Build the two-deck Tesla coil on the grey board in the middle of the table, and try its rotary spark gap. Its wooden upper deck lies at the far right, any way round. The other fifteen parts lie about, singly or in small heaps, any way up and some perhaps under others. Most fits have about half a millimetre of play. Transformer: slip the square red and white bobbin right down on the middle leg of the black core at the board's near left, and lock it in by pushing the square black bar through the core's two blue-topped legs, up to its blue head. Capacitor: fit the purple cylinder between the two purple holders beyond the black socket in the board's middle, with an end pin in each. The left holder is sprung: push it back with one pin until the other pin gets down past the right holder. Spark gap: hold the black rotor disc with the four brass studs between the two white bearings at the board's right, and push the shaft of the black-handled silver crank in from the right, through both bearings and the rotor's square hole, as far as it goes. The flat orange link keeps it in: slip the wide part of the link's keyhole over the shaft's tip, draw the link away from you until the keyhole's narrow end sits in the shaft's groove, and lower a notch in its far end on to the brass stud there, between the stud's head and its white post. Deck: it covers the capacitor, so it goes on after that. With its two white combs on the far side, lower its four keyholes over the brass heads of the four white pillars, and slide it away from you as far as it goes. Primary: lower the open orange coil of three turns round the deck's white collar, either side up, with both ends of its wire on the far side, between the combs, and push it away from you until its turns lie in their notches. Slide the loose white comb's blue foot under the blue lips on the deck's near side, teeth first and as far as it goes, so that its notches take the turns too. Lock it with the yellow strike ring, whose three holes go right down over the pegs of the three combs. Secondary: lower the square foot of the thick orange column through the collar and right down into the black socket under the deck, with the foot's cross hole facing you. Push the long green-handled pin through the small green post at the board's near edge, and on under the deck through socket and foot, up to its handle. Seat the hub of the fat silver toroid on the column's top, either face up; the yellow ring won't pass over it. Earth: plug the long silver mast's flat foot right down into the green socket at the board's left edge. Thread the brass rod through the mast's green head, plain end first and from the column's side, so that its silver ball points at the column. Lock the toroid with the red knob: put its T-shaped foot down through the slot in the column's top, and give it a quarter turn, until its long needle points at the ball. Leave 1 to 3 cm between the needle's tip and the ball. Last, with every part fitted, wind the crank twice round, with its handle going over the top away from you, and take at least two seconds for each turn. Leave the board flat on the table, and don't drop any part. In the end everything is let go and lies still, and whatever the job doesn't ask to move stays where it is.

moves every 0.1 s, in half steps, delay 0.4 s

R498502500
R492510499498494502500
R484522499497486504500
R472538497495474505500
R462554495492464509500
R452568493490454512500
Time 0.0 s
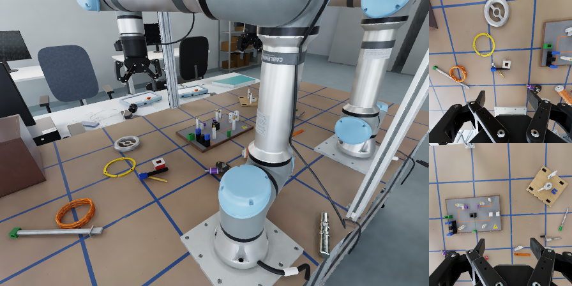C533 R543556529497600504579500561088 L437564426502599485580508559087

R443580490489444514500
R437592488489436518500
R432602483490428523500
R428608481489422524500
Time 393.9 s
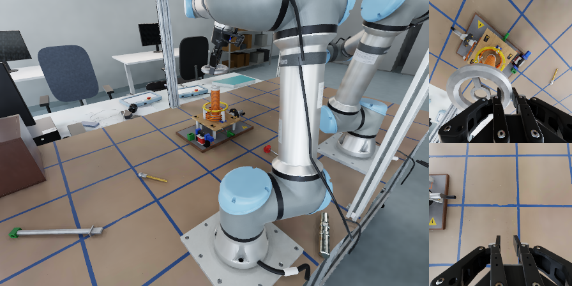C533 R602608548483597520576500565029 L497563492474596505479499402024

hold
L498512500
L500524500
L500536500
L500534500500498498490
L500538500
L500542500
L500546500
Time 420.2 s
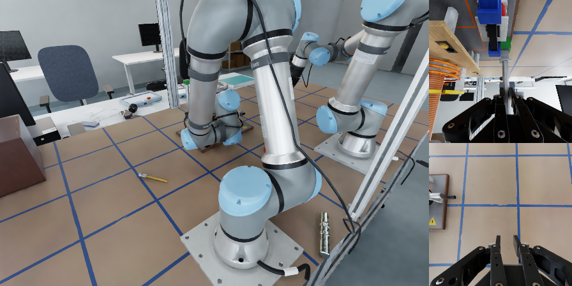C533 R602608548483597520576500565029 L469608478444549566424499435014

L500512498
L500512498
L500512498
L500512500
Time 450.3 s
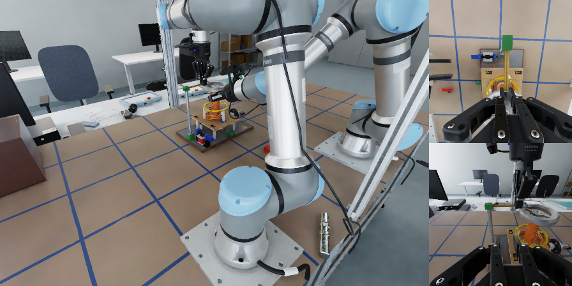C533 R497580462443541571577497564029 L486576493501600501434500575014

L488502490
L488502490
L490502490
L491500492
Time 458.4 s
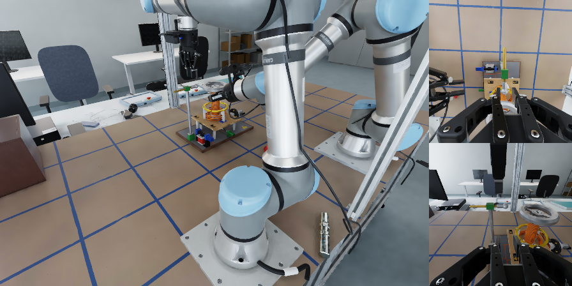C533 R497580462443541571577497564029 L474562483500600500434500575027

L502452502
L502464502
L502476502
L502486500
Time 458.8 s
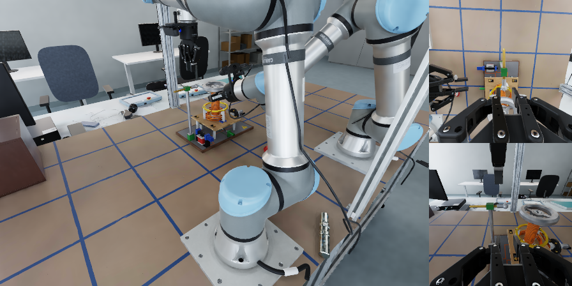C533 R497580462443541571577497564029 L474556483500600500434500575027

L502494500
hold
hold
hold
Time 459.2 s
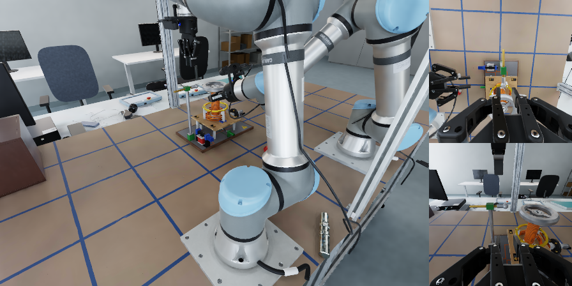C533 R497580462443541571577497564029 L474552483500600500434500575027

hold
hold
hold
hold
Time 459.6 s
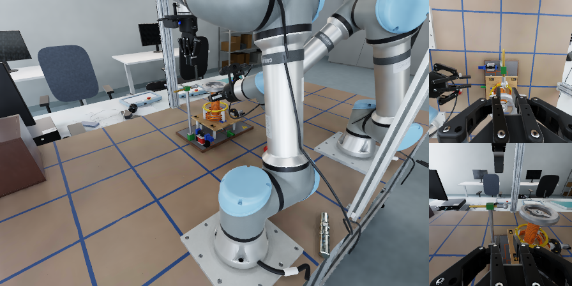C533 R497580462443541571577497564029 L475551483500600500434500575027

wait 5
L491504494
L469520482
L437544458
L400572427
L369602393
L347628356
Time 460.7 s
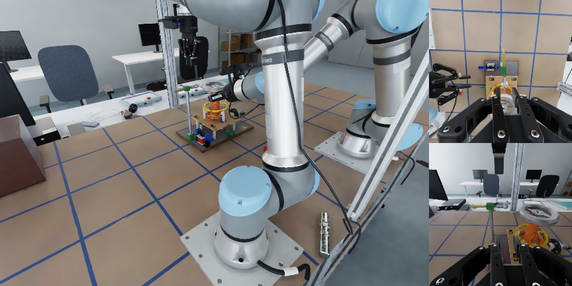C533 R497580462443541571577497564029 L474552482500600500434500575027

L378606378
L376622353
L383636328
L410610359
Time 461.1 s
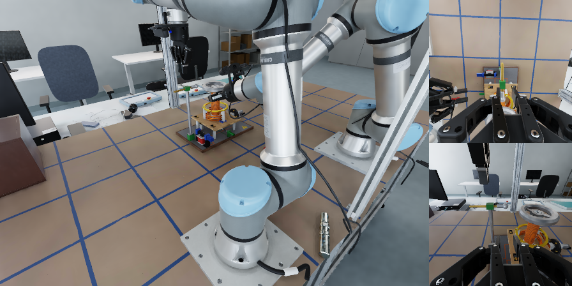C533 R497580462443541571577497564029 L461561473500600500434500575027

L414626334
L428636316
L439648298
L458618338
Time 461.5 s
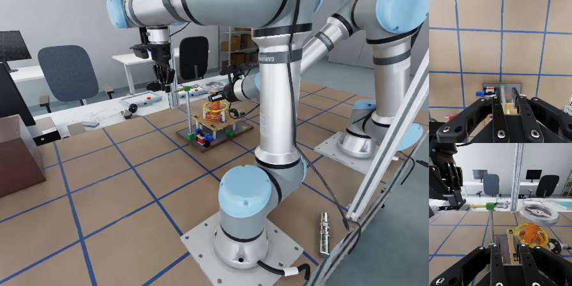C533 R497580462443541571577497564029 L446577455500600500434500575027

L474616341
L488606353
L496596367
L501576392
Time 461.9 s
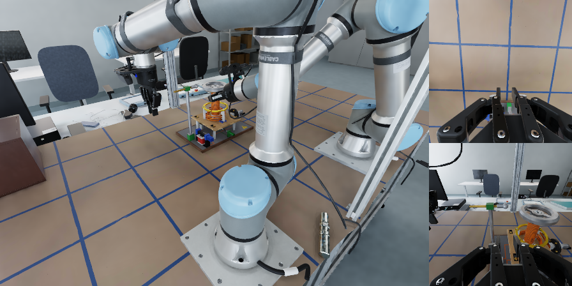C533 R497580462443541571577497564029 L437593434500600500434500575027

L503550427
L504530458
L502516478
L502508490
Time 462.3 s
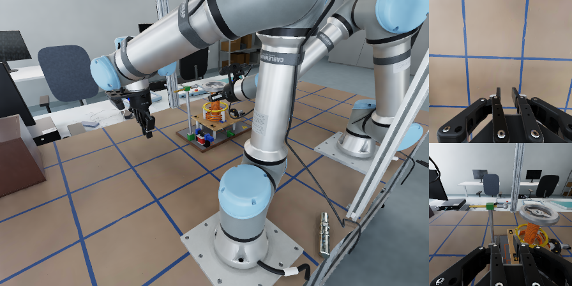C533 R497580462443541571577497564029 L436605417500600500434500575027

L501502496
hold
hold
hold
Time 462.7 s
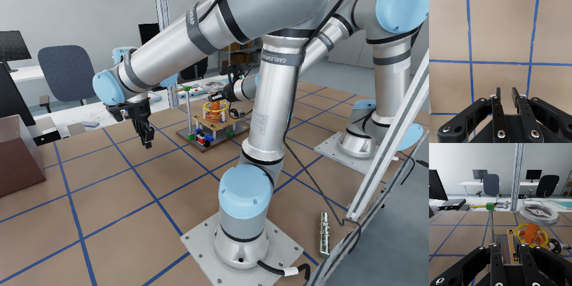C533 R497580462443541571577497564029 L436608412500600500434500575027

hold
R500504498498502500500
R505514495492502499500
R510528490485504495500
R519546483477504492500
R535564476468508488500
R552584469458512484500
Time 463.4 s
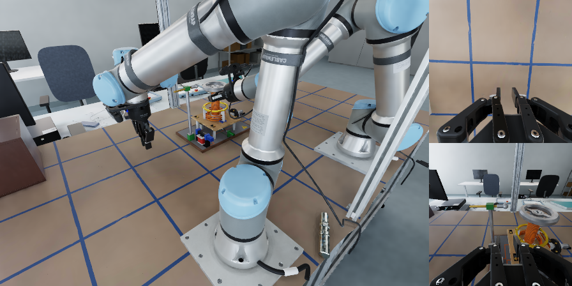C533 R497580462443541571577497563029 L436608411500600500434500575027

R574600465451520481500
R597614459445526476500
R624622456444534473500
R649624452443542469500
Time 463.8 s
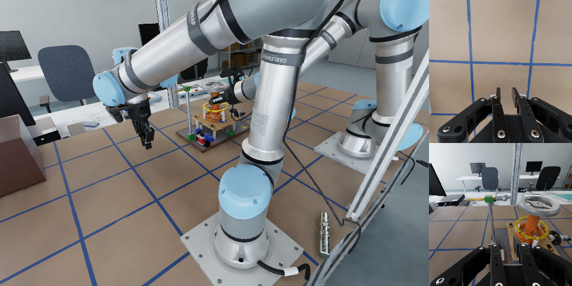C533 R500586460446551567579501562029 L436608411500600500434500575027

R672622450445550466500
R690614449450556464500
R700604451456560463500
R702588453462560465500
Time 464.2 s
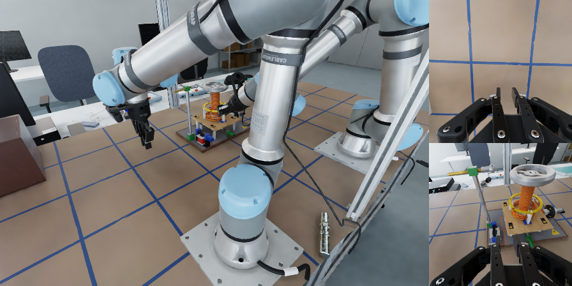C533 R512600455459570559585506552029 L436608411500600500434500575027

R695572456468558466500
R678556461475554469500
R650540468483546472500
R614526476487534479500
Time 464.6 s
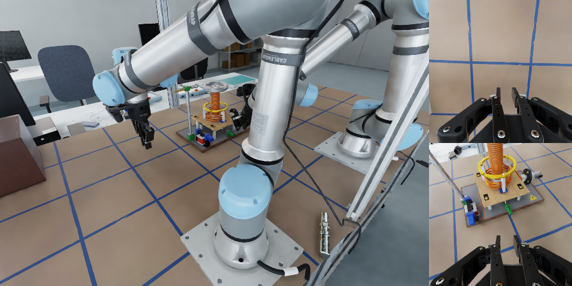C533 R534614449483586549595501530029 L436608411500600500434500575027

R574516485492522486500
R544508492496514491500
R523504496499508496500
R511502498
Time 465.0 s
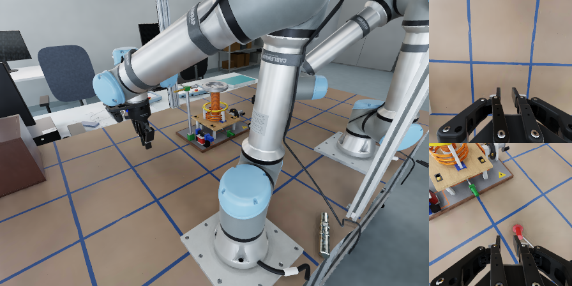C533 R554620444504591541599491510029 L436608412500600500434500575027

R506500499
hold
hold
hold
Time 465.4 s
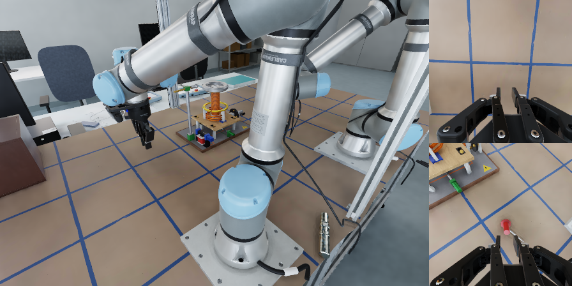C533 R559621443510591539599488505029 L436608412500600500434500575027

hold
hold
R501512506500498500507
R502522511500498500507
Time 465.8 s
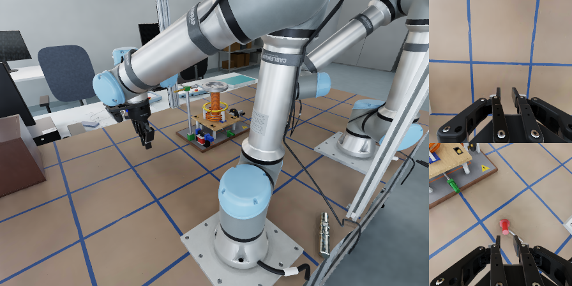C533 R560621443510591539599488504029 L436608412500600500434500575027

R501530514500498500507
R503536517500498500507
R503538517
R503536517
R503534515
R503532515
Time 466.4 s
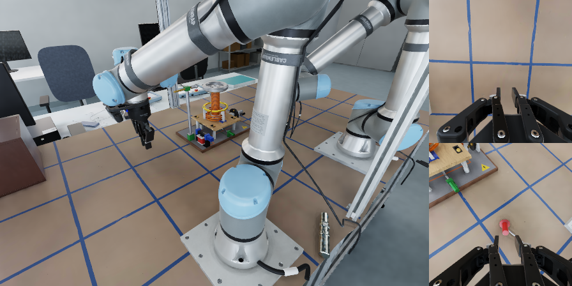C533 R560623444509591539599488504036 L436608412500600500434500575027

R502528513
R502526513
R502524511
R502522511
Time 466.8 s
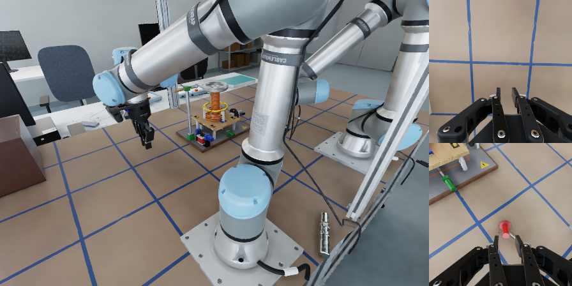C533 R560627446509591539599488505036 L436608412500600500434500575027

R501520508
R501518508
R501516508
R501514506
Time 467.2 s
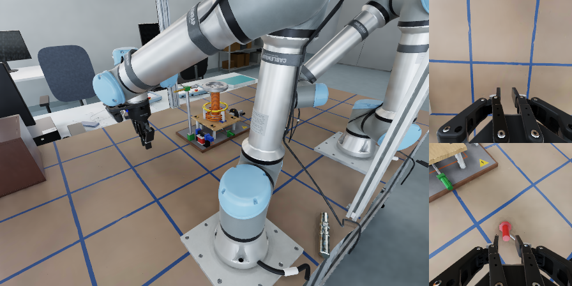C533 R561630447509591539599488505036 L436608412500600500434500575027

R501514506
R501512506
R501512506
R501510506
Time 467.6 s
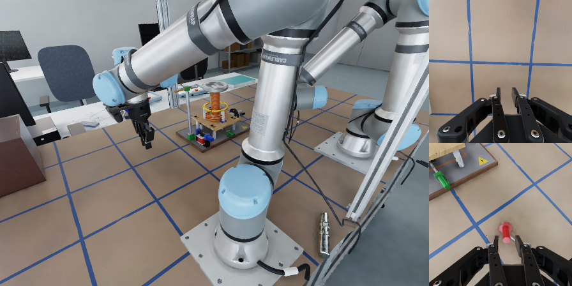C533 R561632448509591539599488505036 L436608412500600500434500575027

R499510504
R499510504
R499510504
R501510504
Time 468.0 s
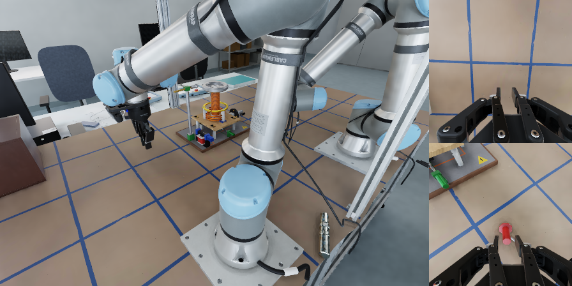C533 R561634448509591539599488505036 L436608412500600500434500575027

R501510506
R501508506
R501508506
R501508504
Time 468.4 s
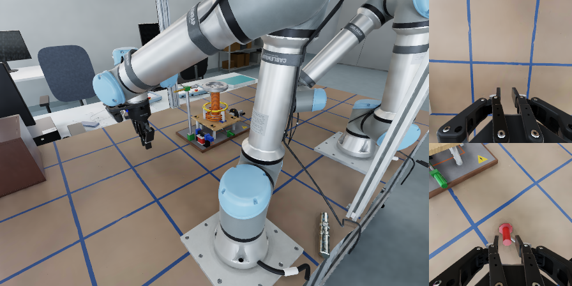C533 R561634449509591539599488505036 L436608412500600500434500575027

R499508504
R499506504
R500504502
R500504502
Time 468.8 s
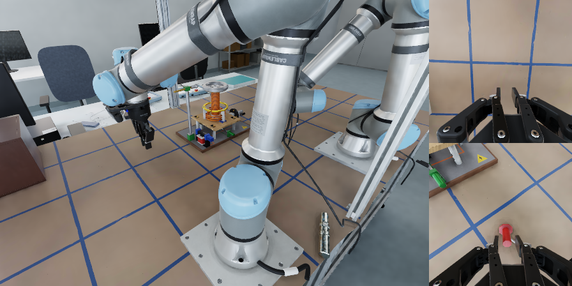C533 R561635449509591539599488505036 L436608412500600500434500575027

hold
hold
hold
hold
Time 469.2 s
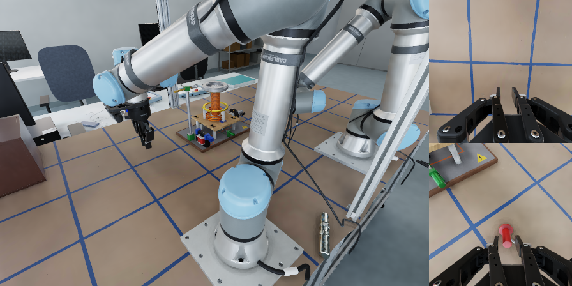C533 R561636450509591539599488505036 L436608412500600500434500575027

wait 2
R500498500500500500464
R500498500500500500464
R500498500500500500465
hold
R500498500500500500479
R500498500500500500483
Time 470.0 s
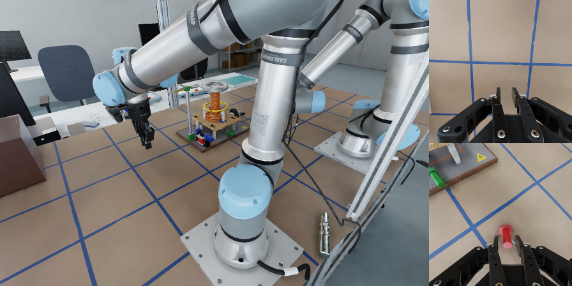C533 R561636450509591539599488505036 L436608412500600500434500575027

R498500500500500500483
R498500500500500500483
hold
hold
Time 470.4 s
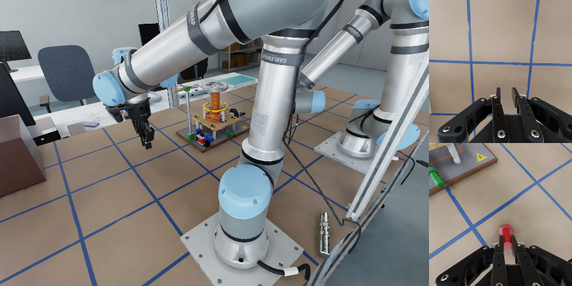C533 R561636450510591539599488505017 L436608412500600500434500575027

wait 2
R500490500
R502478500
R502472500
R500464500
R500458500
R500454500
R500458500
R500468498
R500478498
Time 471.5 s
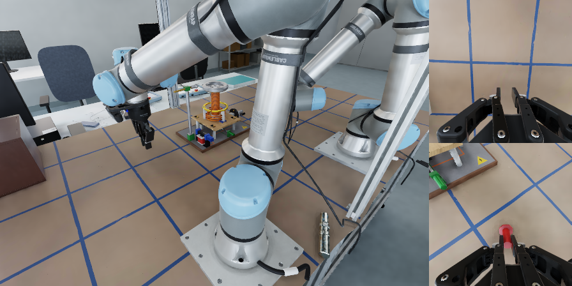C533 R561633450510591539599487505017 L436608411500600500434500575027

R500488498
R500492500
R500496500
hold
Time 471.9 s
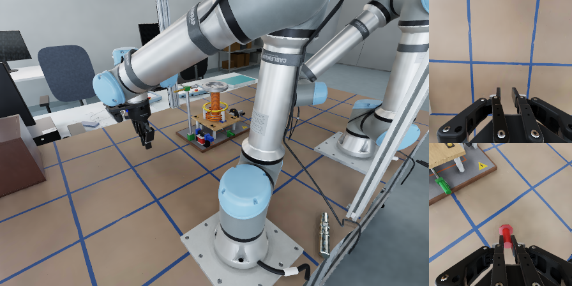C533 R561628450510591539599487505017 L436608411500600500434500575027

hold
hold
hold
hold
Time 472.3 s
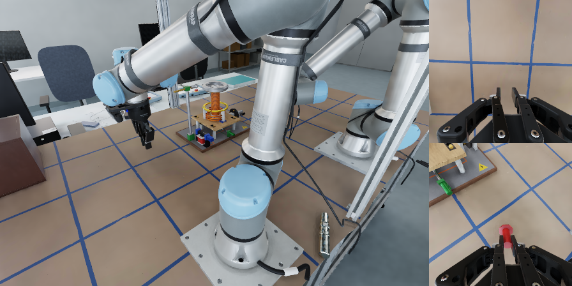C533 R561627450510591539599488505017 L436608411500600500434500575027

hold
R493494505498500500490
R470472519494502497490
R440438542487504496490
R409394573481508492490
R389350608473510493490
R383306637467510494490
R412338616472508495490
R425312631470508497490
R444294640469508501490
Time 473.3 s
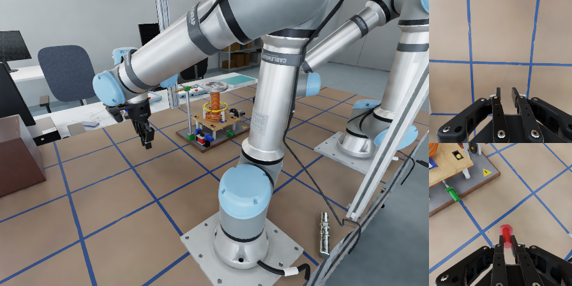C533 R553619455512593534599485504017 L436608411500600500434500575027

R461334613476508500490
R476318618475508504490
R492320612477508504490
R503326604479506506490
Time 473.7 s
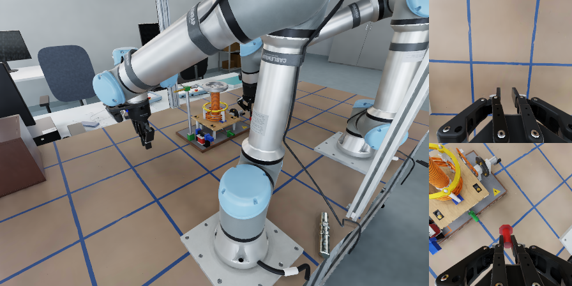C533 R542597471516596521599484502017 L436608411500600500434500575027

R509356585483506505490
R508400556487504504490
R506440534493502503490
R503468517
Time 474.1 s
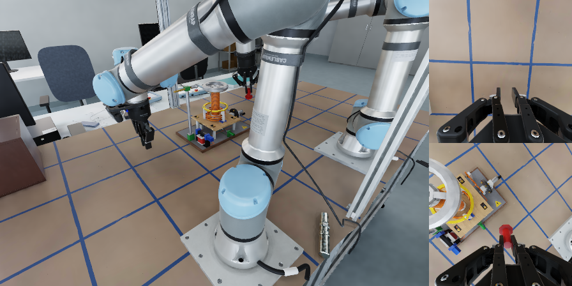C533 R539575485515598511599485500017 L436608411500600500434500575027

R502484509
R501492504
R502496502
hold
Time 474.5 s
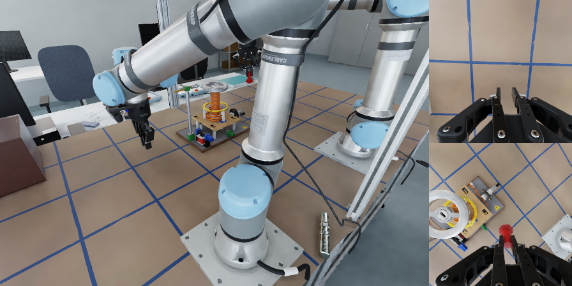C533 R540564492514599506599486499017 L436608411500600500434500575027

hold
hold
R481500503496502501490
R434496514485504505490
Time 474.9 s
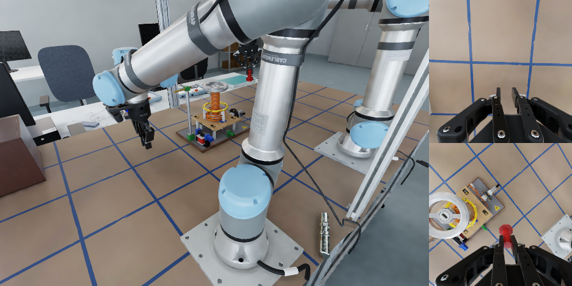C533 R540563492513599505599487499017 L436608411500600500434500575027

R372496532472508511490
R314498549458512519490
R279502565451516524490
R278508571451518524490
R316512562458514521490
R372512546471510515490
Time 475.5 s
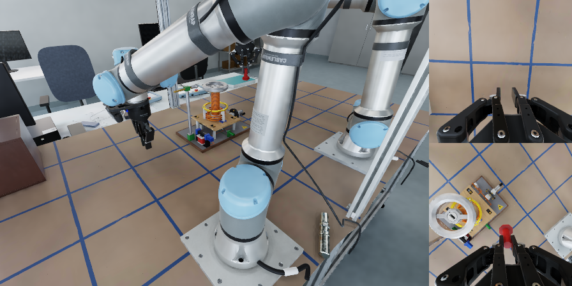C533 R530562494510599498599490498017 L436608411500600500434500575027

R424510529482506509490
R459508515491504504490
R480506507
R491506502
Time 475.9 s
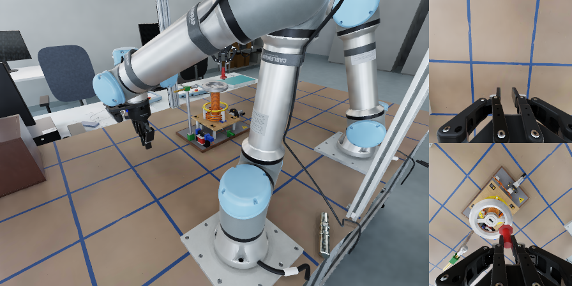C533 R506562502500598478600499493017 L436608411500600500434500575027

R496504501
R498504500
hold
hold
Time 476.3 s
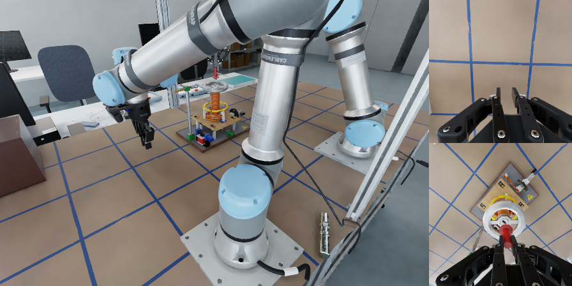C533 R501562504497597475600500491017 L436608411500600500434500575027

hold
hold
hold
R502508498
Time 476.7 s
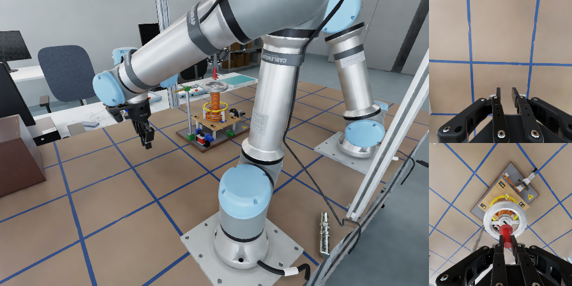C533 R500563504498597475600500491017 L436608411500600500434500575027

R502514498
R502520498500498500490
R500518498
R500518498
R500518498
R500516498
R500512498
R500510498
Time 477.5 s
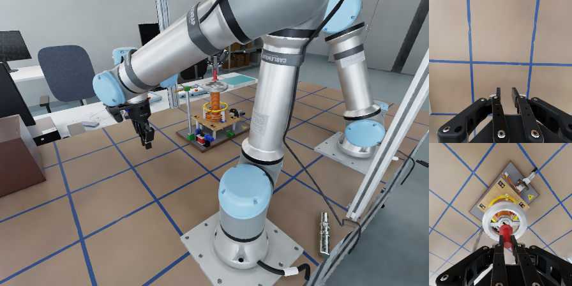C533 R501566504498597474600500491017 L436608411500600500434500575027

R500510500
R500506500
R500506500
R500506500
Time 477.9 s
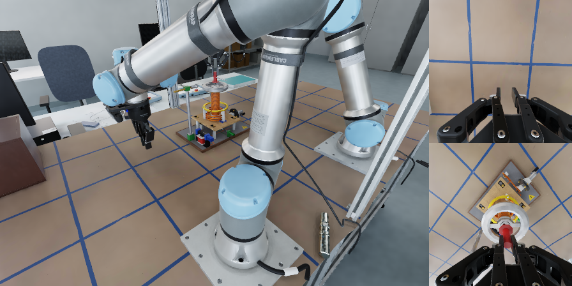C533 R501568504498597474600500491017 L436608411500600500434500575027

R500506500
R500506500
R502506500
hold
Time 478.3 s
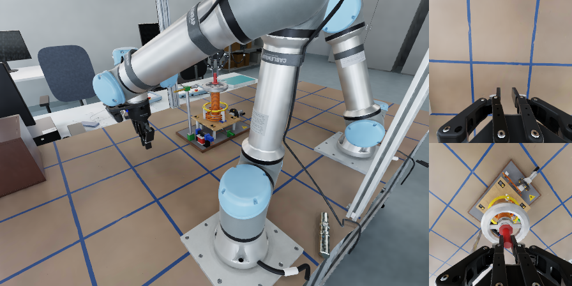C533 R501569504498597474600500491017 L436608411500600500434500575027

R502504500
R500504500
hold
R500504500
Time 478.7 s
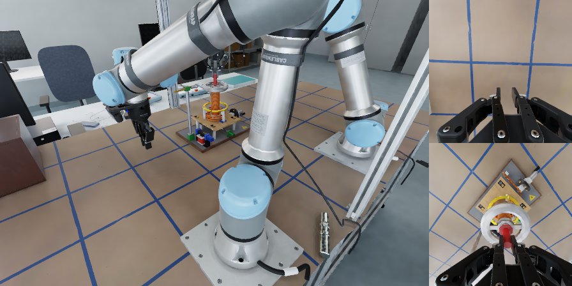C533 R501570504498597474600500491017 L436608411500600500434500575027

hold
R500504500
hold
R500504500
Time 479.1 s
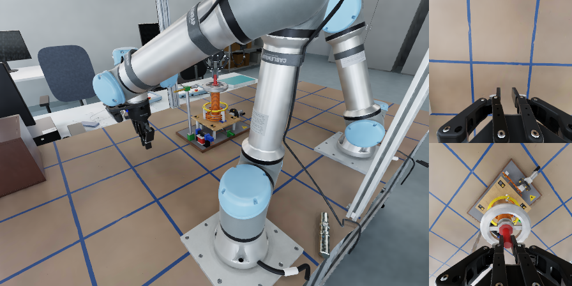C533 R501571504498597474600500491017 L436608411500600500434500575027

hold
R500504500
R500504500
hold
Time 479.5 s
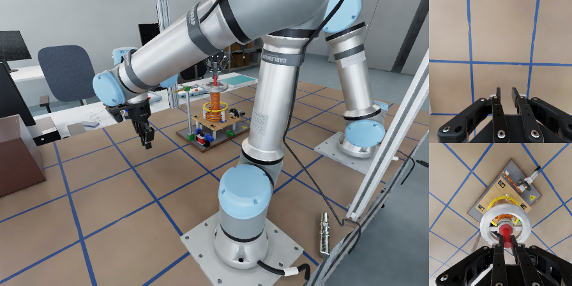C533 R501572504498597474600500491017 L436608411500600500434500575027

hold
hold
hold
hold
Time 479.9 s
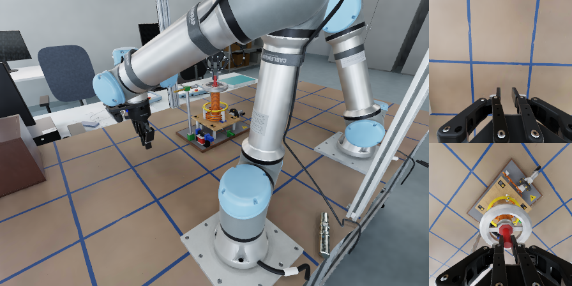C533 R501572504498597474600500491017 L436608411500600500434500575027

R500502500
hold
R500502500500504500490
R500502502498510500490
R500502502498520500490
R498502502498530500490
R498502500500540500490
R500502500500548500490
R500502500500554500490
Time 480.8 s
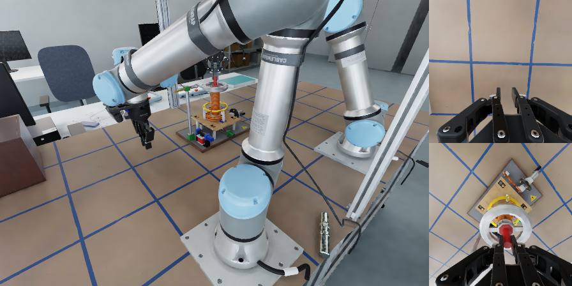C533 R500572504497597474599500489017 L436608411500600500434500575027

R500502500500558500490
R500502500498562500490
R500502500498562500490
R500502500498562500490
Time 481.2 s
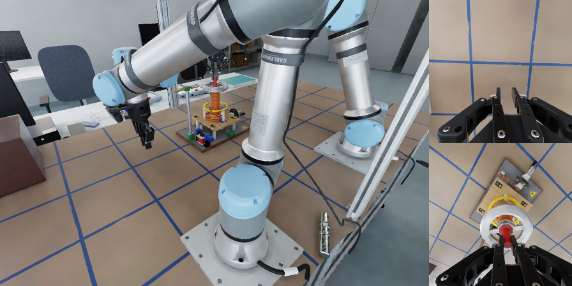C533 R500572504493597475596501473017 L436608412500600500434500575027

R500502500498562500490
R500502500500562500490
R500502500500562500490
R500502502500564500490
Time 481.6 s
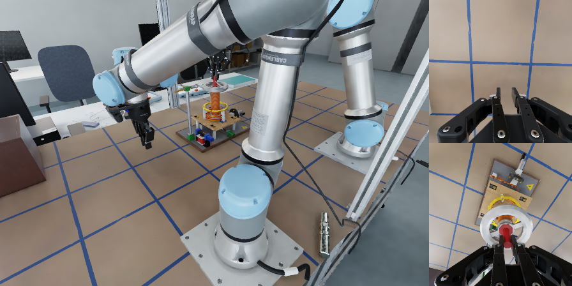C533 R500572504486597478586501450017 L436608412500600500434500575027

R500502500500562500490
R500502500498562500490
R500502500498562500490
R500502500498562500490
